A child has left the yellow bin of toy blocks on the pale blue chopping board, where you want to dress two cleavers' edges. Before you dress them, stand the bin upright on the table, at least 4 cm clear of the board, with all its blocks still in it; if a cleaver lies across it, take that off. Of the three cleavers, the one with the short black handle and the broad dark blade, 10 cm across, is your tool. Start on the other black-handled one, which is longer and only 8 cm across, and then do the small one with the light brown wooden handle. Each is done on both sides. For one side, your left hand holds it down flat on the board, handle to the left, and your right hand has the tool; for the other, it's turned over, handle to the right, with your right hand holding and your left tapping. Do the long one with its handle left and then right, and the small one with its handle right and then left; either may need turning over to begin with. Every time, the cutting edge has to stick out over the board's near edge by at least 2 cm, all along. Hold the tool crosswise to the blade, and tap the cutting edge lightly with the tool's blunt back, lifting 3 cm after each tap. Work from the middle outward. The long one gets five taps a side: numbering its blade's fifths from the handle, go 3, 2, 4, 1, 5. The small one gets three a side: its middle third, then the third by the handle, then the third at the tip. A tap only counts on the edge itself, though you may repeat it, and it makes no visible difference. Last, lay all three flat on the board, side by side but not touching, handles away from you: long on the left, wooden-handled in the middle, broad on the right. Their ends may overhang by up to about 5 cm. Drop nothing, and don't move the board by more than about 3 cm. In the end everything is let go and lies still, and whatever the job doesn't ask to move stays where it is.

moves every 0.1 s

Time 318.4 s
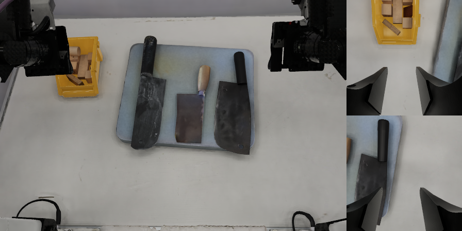C565 R562639345497577564600502503059 L430637347499578562600499503049

R510491494499498499500
R510491495
R509490495500499499500
R508489496
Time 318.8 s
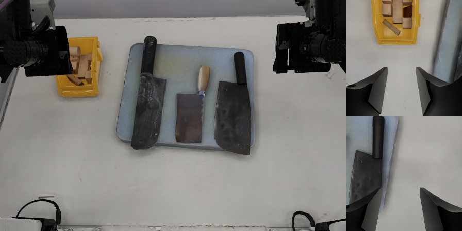C565 R566639344497578562600500504059 L430637347499578562600499503049

R506488497
R503489498
R502491498
R501492499
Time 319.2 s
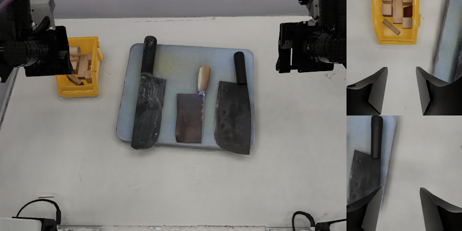C565 R567638343498578563600499505059 L430637347499578562600499503049

R501492499
R501492499
R501492499
R500491501
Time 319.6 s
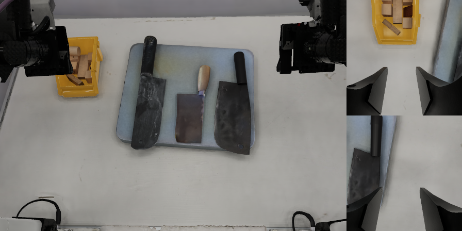C565 R567638343497579562600500505059 L430637347499578562600499503049

R499492502
R499494502
R500498501
hold
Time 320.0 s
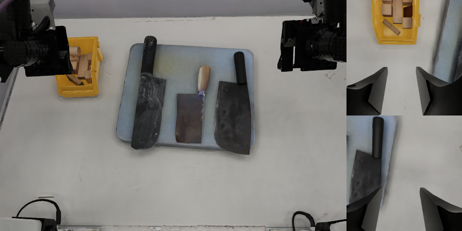C565 R567636343497577563600500505059 L430637347499578562600499503049

hold
hold
hold
hold
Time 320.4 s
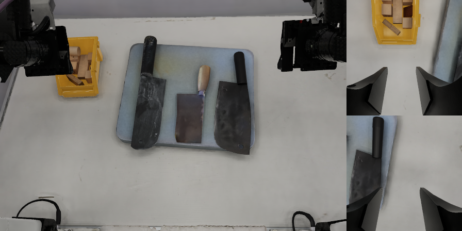C565 R567636343497577563600500505059 L430637347499578562600499503049

hold
hold
hold
hold
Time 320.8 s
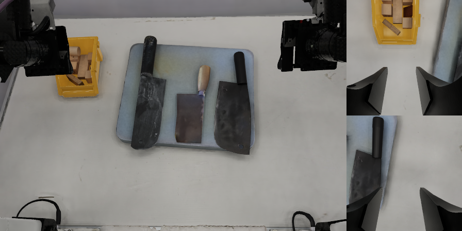C565 R567636343497577563600500505059 L430637347499578562600499503049

hold
hold
hold
hold
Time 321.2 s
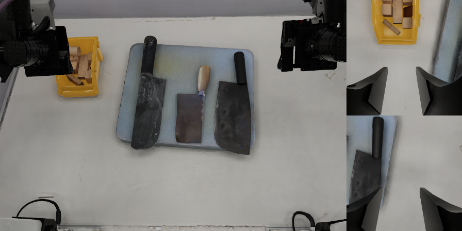C565 R567636343497577563600500505059 L430637347499578562600499503049

done
